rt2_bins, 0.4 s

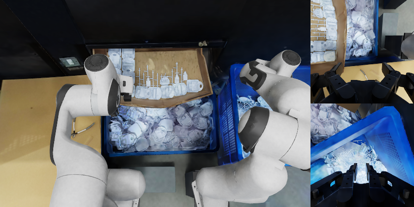R 481 -466 602, 12 -5 -99, 86 -50 13, 20. L 327 220 756, -1 -1 -100, -100 -1 1, 85. Camera 3 51 1622, 35 1 -94, 0 -100 -1

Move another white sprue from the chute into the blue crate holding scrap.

0 121 211 137 128 125 168 195 128 128 128 128 128 128 0
